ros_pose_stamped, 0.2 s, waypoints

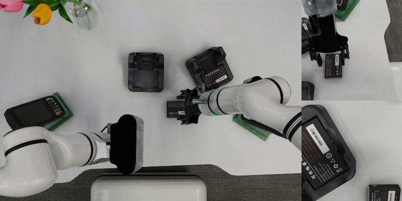R 359 -95 40, 1 35 -93, -100 2 -1, 54. L 269 29 155, -1 -42 -91, -100 3 -1, 60. Camera 296 -4 878, 10 -1 -99, -3 -100 0
right_pose: {position: {x: 0.3588, y: -0.0951, z: 0.0396}, orientation: {x: -0.687, y: 0.704, z: 0.124, w: 0.131}}
right_gripper: {position: 0.0536}
left_pose: {position: {x: 0.2688, y: 0.0295, z: 0.1546}, orientation: {x: 0.679, y: -0.702, z: 0.152, w: 0.153}}
left_gripper: {position: 0.0600}

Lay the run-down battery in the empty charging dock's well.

right_pose: {position: {x: 0.3569, y: -0.0911, z: 0.0284}, orientation: {x: -0.686, y: 0.704, z: 0.127, w: 0.131}}
right_gripper: {position: 0.0542}
left_pose: {position: {x: 0.2687, y: 0.0295, z: 0.1544}, orientation: {x: 0.679, y: -0.702, z: 0.152, w: 0.152}}
left_gripper: {position: 0.0608}
